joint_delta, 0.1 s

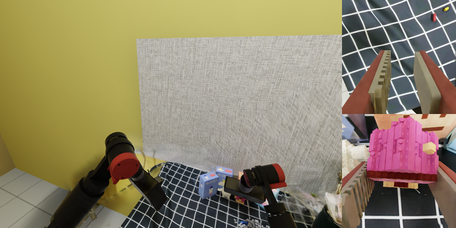R joints 139 -96 -95 -73 -18 92 28, 622 -306 57, 51 -25 -83, -44 -90 0, 41. L joints -132 -111 137 -97 -19 118 -16, 490 55 181, 24 -25 -94, -73 -68 0, 17. Torso joints 480. Base. Camera 95 1 663, 92 0 -38, 0 -100 0

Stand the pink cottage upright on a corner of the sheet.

R502496500442496557482459 L500500500500500500500499 B500500500
